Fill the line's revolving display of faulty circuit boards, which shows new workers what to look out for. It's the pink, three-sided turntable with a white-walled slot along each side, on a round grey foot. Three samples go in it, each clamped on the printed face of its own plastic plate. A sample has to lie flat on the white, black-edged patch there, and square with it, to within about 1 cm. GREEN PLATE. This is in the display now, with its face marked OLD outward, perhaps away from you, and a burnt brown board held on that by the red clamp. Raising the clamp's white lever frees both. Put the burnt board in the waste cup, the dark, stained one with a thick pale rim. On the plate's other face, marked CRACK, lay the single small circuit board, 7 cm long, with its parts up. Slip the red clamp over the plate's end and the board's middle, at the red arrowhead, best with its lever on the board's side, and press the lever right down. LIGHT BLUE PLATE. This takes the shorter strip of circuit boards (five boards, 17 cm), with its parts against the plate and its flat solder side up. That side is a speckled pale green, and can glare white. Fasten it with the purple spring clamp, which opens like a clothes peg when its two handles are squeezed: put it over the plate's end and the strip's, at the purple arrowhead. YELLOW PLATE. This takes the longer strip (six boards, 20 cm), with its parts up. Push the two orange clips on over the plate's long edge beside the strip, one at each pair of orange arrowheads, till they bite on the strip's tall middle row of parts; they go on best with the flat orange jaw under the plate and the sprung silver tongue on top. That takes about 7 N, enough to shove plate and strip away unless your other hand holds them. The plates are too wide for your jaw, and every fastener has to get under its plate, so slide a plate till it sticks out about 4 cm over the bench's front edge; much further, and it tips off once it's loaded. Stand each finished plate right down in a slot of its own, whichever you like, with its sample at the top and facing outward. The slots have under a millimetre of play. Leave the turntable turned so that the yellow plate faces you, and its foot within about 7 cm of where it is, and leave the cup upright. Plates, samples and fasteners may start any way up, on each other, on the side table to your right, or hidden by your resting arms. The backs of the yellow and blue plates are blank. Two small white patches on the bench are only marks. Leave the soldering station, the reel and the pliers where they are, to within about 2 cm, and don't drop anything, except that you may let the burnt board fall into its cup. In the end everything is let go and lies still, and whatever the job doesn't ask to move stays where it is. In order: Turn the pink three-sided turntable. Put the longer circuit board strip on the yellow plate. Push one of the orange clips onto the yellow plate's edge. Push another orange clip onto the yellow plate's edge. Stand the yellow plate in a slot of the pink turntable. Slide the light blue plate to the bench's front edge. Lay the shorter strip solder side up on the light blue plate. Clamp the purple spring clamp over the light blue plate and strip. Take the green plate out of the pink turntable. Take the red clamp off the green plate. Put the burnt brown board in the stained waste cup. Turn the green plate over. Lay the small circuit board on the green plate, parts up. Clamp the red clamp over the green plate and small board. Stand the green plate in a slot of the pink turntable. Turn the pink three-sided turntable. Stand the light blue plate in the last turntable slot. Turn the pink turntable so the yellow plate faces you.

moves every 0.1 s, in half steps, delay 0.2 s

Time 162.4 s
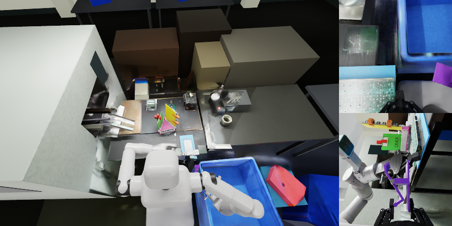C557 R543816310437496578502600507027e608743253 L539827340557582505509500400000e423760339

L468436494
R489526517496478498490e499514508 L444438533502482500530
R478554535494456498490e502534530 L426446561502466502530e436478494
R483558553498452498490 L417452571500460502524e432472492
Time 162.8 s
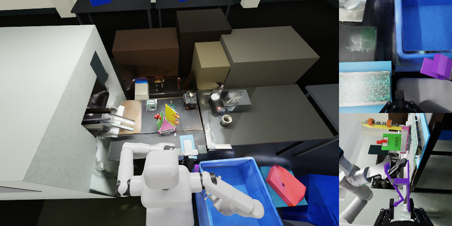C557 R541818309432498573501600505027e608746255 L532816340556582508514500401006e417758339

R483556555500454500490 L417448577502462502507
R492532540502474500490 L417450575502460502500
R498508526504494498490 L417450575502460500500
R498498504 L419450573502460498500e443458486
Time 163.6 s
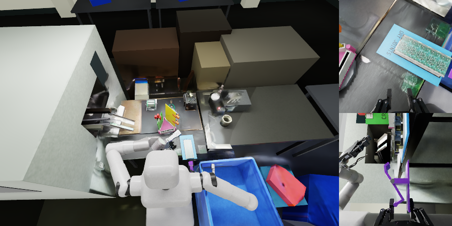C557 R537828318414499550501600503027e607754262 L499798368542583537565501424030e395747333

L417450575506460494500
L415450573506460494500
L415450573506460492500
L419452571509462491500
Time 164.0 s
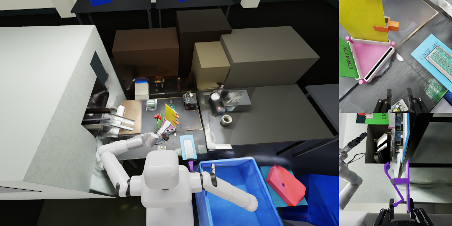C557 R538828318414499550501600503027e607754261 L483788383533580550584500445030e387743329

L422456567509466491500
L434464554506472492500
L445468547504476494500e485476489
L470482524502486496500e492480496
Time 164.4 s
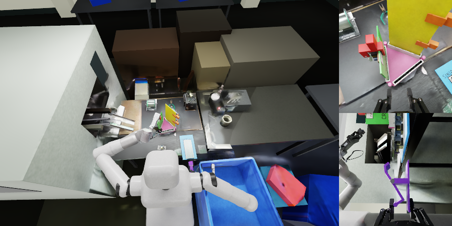C557 R538828318414499550501600503027e607754261 L468780396524575561594497467030e382740325

L487492509
hold
hold
hold
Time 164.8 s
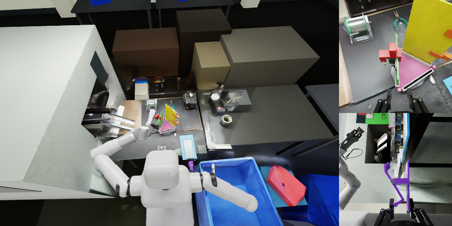C557 R538828318414499550501600503027e607754261 L464777399521574564596496473030e380738324

R499502514
R498504528
R500502536
R500500534
R500500534
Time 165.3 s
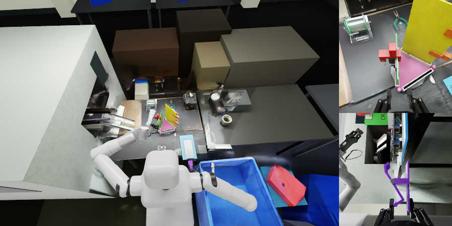C557 R537829321413500550501600503027e607755262 L464777399521574564596496473030e380738324

R500500530
R501500522
R501500518
R501500518
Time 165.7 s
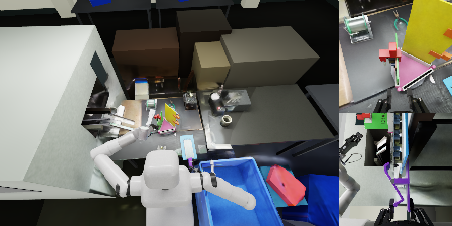C557 R537828326413499550501600503027e606757263 L464777399521574564596496473030e380738324

R501500518
R501500518
R501496516
R501490514e499498492
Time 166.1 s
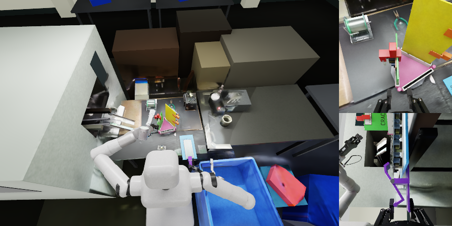C557 R536829329413500550501600503027e606757264 L464777399521574564596496473030e380738324

R501492508e499498492
hold
hold
hold
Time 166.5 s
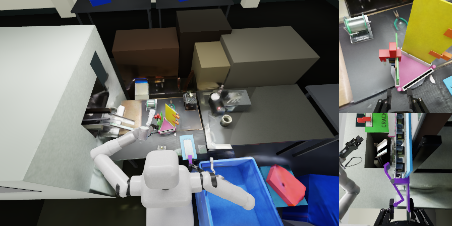C557 R536827331414500550501600503027e606757263 L464777399521574564596496473030e380738324

R500496500498500500514
R500492500496500500507
R502490500494500500512
R504494500494500498500
R502496500496500498525
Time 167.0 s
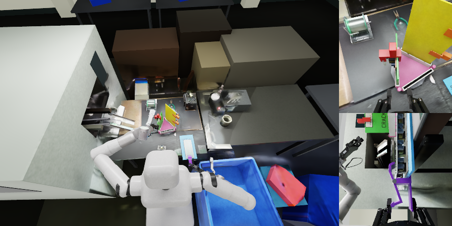C557 R536826331414501551501600501037e607756263 L464777399521574564596496473030e380738324

R502498500500500500523
R502500498500500500516
hold
hold
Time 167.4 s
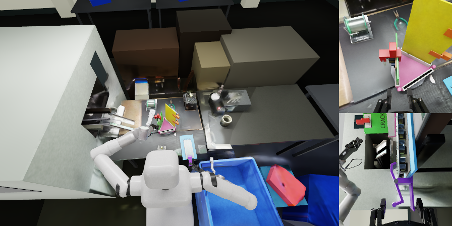C557 R536826331414501551502600500061e608754263 L464777399521574564596496473030e380738324

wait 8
R537494478 L507516512502500504500
R575488457 L515530523
R566454464 L515526513
R533416480 L508512502
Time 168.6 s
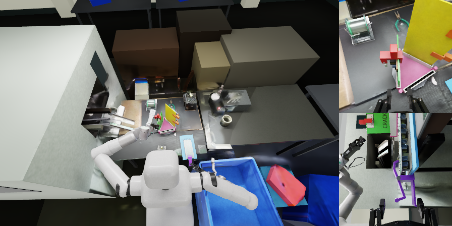C557 R543824327414500551500600500061e610749265 L465780401520574565596498473030e381738325

R507436486 L504502500e502488504
R499482484496494500500e506476500 L504502500e502488504
R500500494e497502488
hold
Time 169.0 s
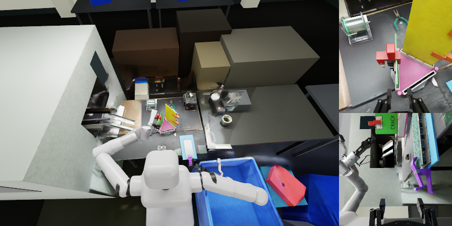C557 R547813324413502550502600499061e615738267 L466781402520574564596498473030e382738326

hold
hold
hold
hold
hold
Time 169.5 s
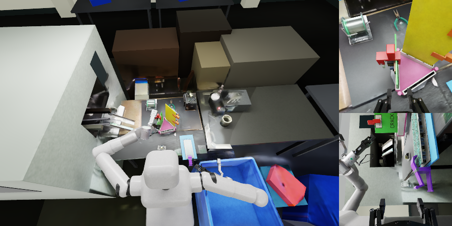C557 R547813324414502550502600499061e615738266 L466781402520574564596498473030e382738326

hold
L503512514
L504522524500500502500
L506528524
L505518512
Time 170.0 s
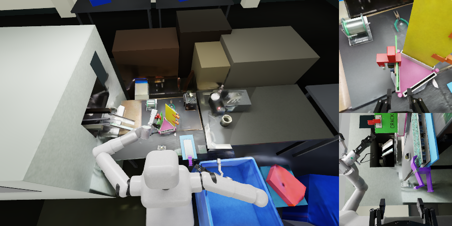C557 R547813324414502550502600499061e615738266 L466783405519574565596498473030e383738327

L503516508
L505516510
L505518508
L505514508
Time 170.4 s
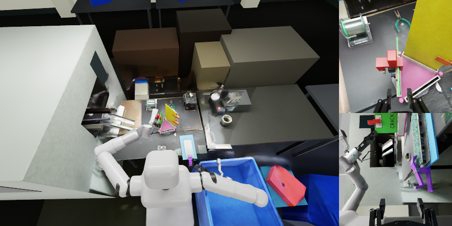C557 R547813324414502550502600499061e615738266 L467786407519574564596499473030e385739328

L503514508
L503514508
L505514508
L504508504
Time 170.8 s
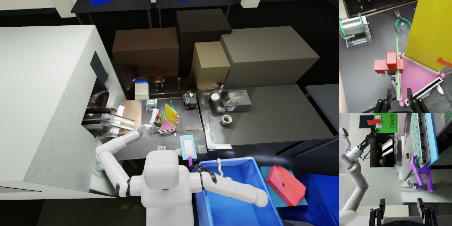C557 R547813324414502550502600499061e615738266 L467788409519574564596499473030e386740329

L502504500500500500470
L502502498500500500470
L502502498500500500481
hold
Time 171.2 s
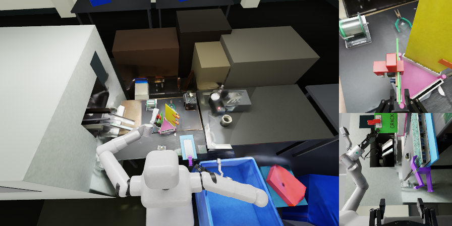C557 R547813324414502550502600499061e615738266 L468789410519574564596498473004e387741329

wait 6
L498488500
L498474500
L498460502
L500454506
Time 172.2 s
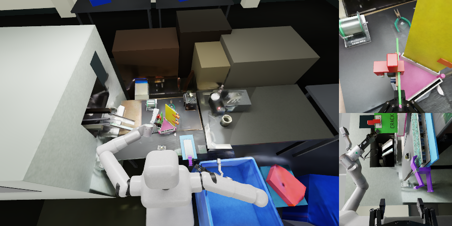C557 R547813324414502550502600499061e615738266 L468788409519575563596498473004e387740330

L500440506
L500428506
L476444506520508495497
L456470503537516492497
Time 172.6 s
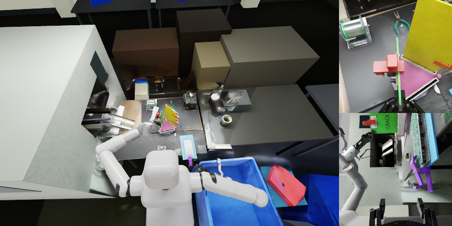C557 R547813324414502550502600499061e615738266 L468781409519575563596499473004e385738329

L434498492537516492497
L439504486537518492497
L441504480538518496497
L441510474540516499497
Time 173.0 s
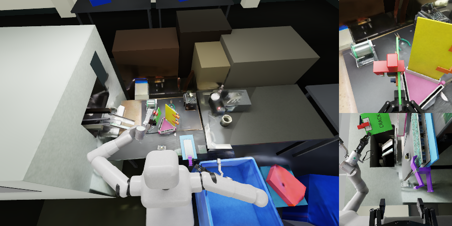C557 R547813324414502550502600499061e615738266 L458774410532553579592503461004e373738314

L446512467542518503497
L446520459542516507497
L455524449541514511497
L462530441541514513497
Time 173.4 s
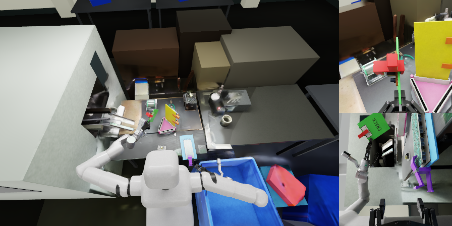C557 R547813324414502550502600499061e615738266 L447774405541525587586520453004e365738296

L468536436539514516497
L466542434535508520497
L472544428533506524497
L477546424532506528497
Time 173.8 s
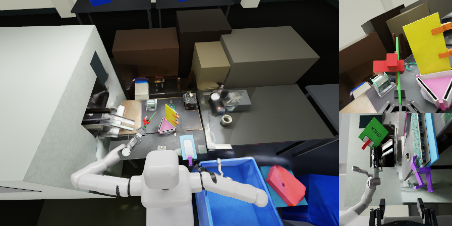C557 R547813324414502550502600499061e615738266 L441779393548503588578545456004e362737287

L477552420530504530497
L475556416528504532497
L471564412526504536497
L465568414524502540497
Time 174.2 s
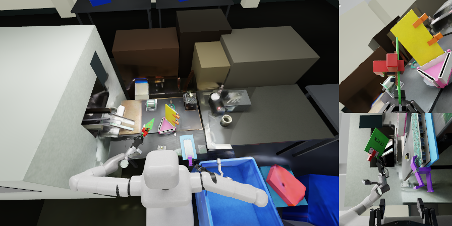C557 R547813324414502550502600499061e615738266 L437787377552492585563570468004e361738282

L461572415522500539497
L457572417520500539497
L453574421518502539497e501510482
L449572425518504537497e501514484
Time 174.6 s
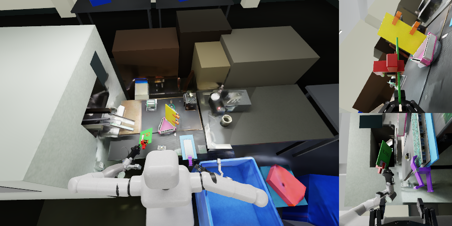C557 R547813324414502550502600499061e615738266 L430800359555492583540590482004e361739280

L444570434514502533497
L447566443512504531497
L455554455510504527497
L460546463509502523497
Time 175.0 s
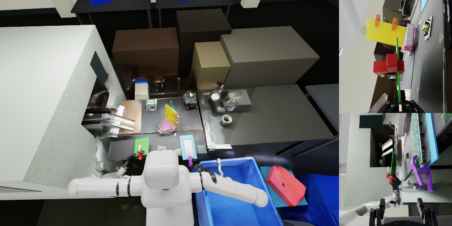C557 R547813324414502550502600499061e615738266 L421812347559495581519598492004e362741278

L464540468509502519497
L464540468509504519497
L479526483505502510497
L490510495
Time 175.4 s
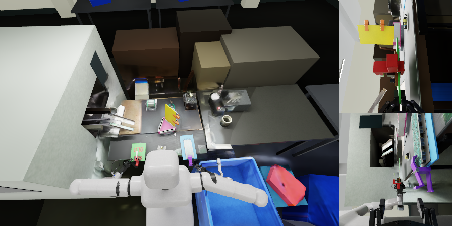C557 R547813324414502550502600499061e615738266 L412822338562500578501600500004e362744277

hold
L500498504
L500498504
L502498504
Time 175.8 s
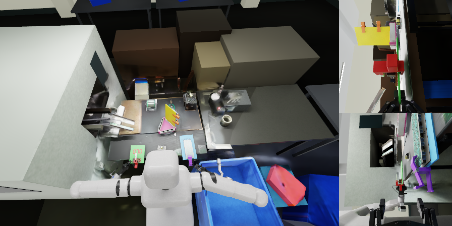C557 R547813324414502550502600499061e615738266 L410823337561500579500600500004e363746275

hold
hold
hold
hold
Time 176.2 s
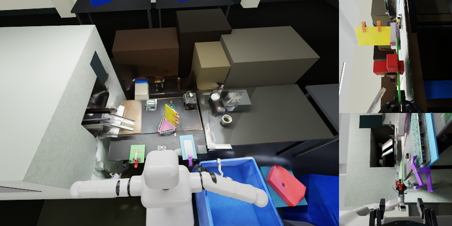C557 R547813324414502550502600499061e615738266 L411823338561500579500600500004e363746275

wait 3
L498510500498498502497
L498516498498496502497
L498518498
L498518498500496500497
L496514498
L498514500
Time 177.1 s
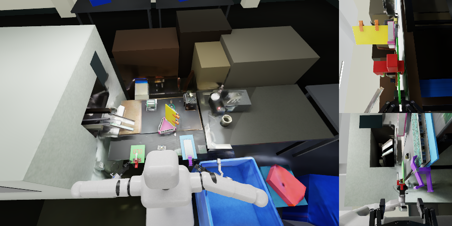C557 R547813324414502550502600499061e615738266 L411826337560501580499600499004e364748275

L498514500
L498510500
L498504498500498500527
L498500500500498500527
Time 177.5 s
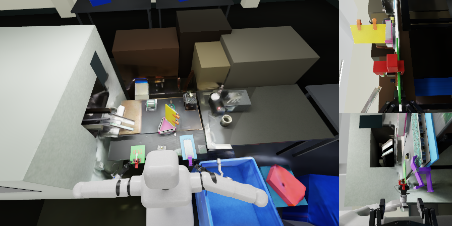C557 R547813324414502550502600499061e615738266 L410829337559501581499600500004e364751275

L498500500500500500522
L498500500500500500506
hold
hold
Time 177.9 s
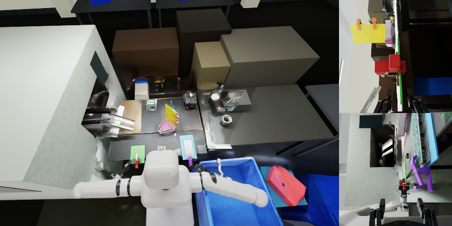C557 R547813324414502550502600499061e615738266 L410829337559501581499600500030e365751274

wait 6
R459490479512492493460 L476500466
R418480459525486486460 L452500435
R395470455529482484460 L465506422498476502510e515500393
R392472461529480482468 L487508421498454504510e518498403
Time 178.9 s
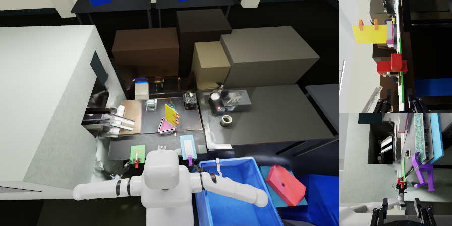C557 R542813322412503547506600506041e615737266 L409828335560499580500600501030e365751270

R389472475531480482480 L531506414496450502507
R387474483531480482494e489522481 L563498418494458496500
R382474499533480484500e483540477 L574490442496464494500
R383474513535480486500 L573488460498468494500e549526421
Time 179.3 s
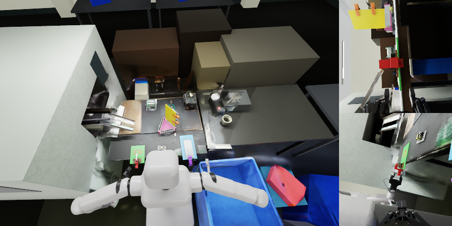C557 R517809313406509533520593532000e614739265 L412828320533500594497600501039e370753252

R384478525537478486500 L543494481498482496500e540516436
R384480533539478484500 L511500491498492498500
R385482543539478486500
R385482549539478488500
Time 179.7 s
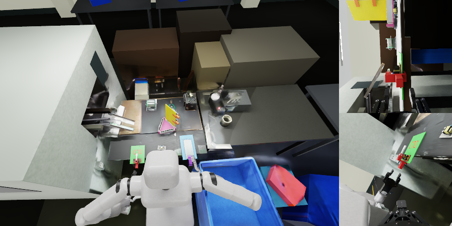C557 R495808315403516520525579556000e608751263 L421827315519500598500600500039e376756242

R388488557539478488500 Le514498475
R388490559539476488500 Le518496469
R392498563541476489500 L494502498
R392500565541474491500
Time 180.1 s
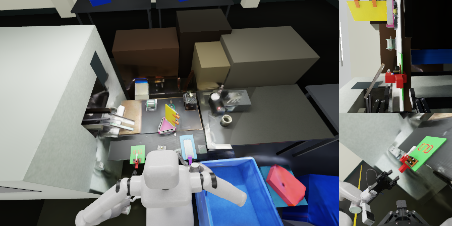C557 R476808321403523509522562575000e599768269 L421827315520500598500600500039e377756240

R394506567539474490500
R397510570539472490500 Le518498471
R400516568541472493500 Le522496467
R401522570541472493500 L494500500
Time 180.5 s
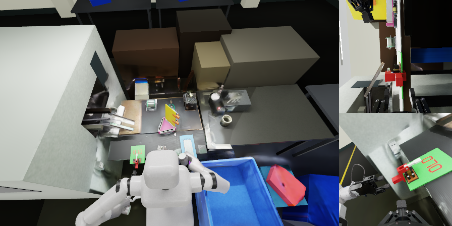C557 R453812334405532497509535593000e581784290 L421827315520500598500600500039e378755238

R414526561537474492500
R426526556534476494500
R439526546528478494500 Le520498473
R447524541524482496500 Le524500469
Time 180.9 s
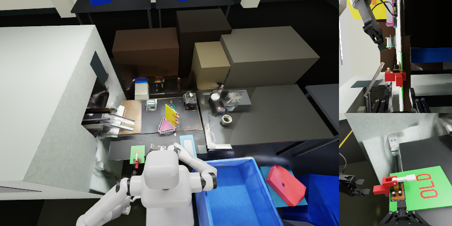C557 R437819345408539489492510599000e565786310 L421827315519500598500600500039e380755234

R468510524514490497500 L496500500
R487502509504496498500
hold
hold
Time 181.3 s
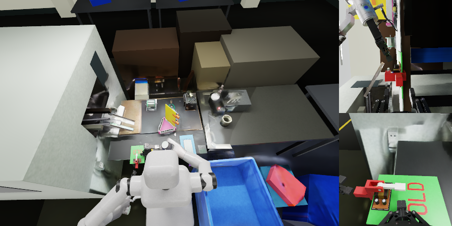C557 R430822350410542486485500599000e557784318 L421827315519500598500600500039e382755232

hold
hold
hold
hold
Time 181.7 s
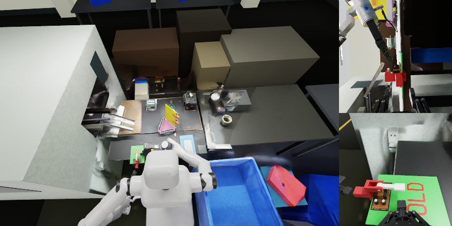C557 R430822351410542486484500599000e556784319 L421827315519500598500600500039e382755231

hold
L503500518
L506500534
L505496540
L502498524
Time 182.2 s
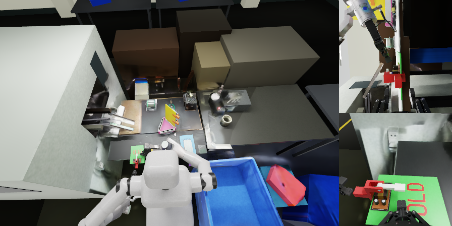C557 R430822350411542486484500599000e556784319 L421827318519501598500600499039e383755232

L503498520e512508493
L503500520e515508489
L501498520
L503498516
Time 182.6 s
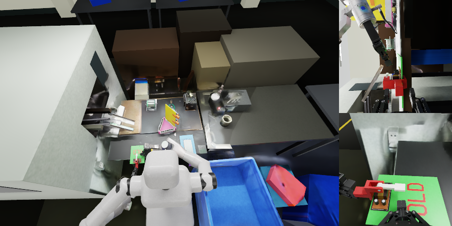C557 R430822350411542486484500599000e556784319 L422827323520501598500600499039e383757232

L503498518
L501498518
L503498516
L501498512
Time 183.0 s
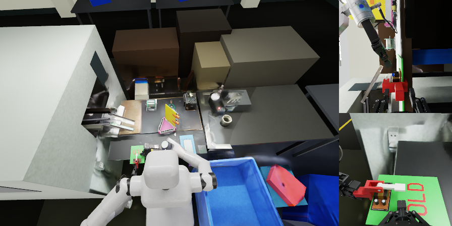C557 R430822350411542486484500599000e556784319 L423827326519501598500600499039e384758232

L502498506502500500461
L500500502502500500461e508502493
L500500500500500500473
L498500500500500500485
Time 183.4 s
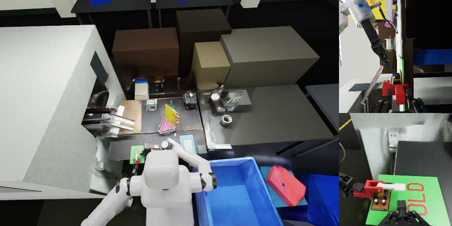C557 R430822350411542486484500599000e556784319 L423827327520500598500600500016e385759232

L498500500500500500485
L500500500500500500485
hold
hold
